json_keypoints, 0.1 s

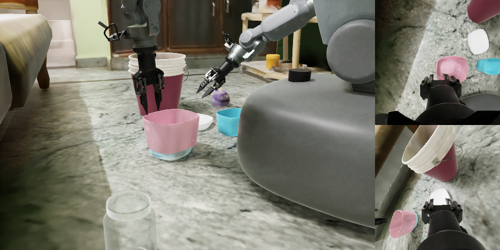R 593 -138 119, 42 56 -72, 13 -82 -56, 49. L 428 267 167, -1 -9 -100, -8 -99 10, 40. Camera -342 909 448, 66 -68 -32, -72 -70 0
{"right": {"points": [543.4, -205.1, 205.3, 588.6, -109.7, 138.7, 597.8, -165.8, 100.0]}, "left": {"points": [428.8, 278.5, 286.7, 425.4, 237.2, 170.1, 430.2, 297.1, 164.4]}}

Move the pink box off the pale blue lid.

{"right": {"points": [543.2, -205.1, 205.1, 588.5, -109.9, 138.4, 597.6, -165.4, 100.1]}, "left": {"points": [436.0, 281.6, 266.0, 432.2, 241.2, 149.2, 436.1, 300.7, 143.9]}}
